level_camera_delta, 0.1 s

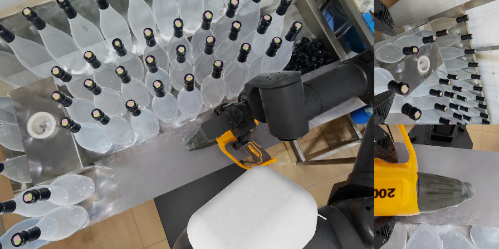R 122 785 133, -15 99 -7, -45 0 89, 87. L -498 520 -113, 12 58 81, 99 0 -14, 92. Camera 845, 0 98 20, 100 0 0

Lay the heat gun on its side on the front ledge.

R485504494499501501459
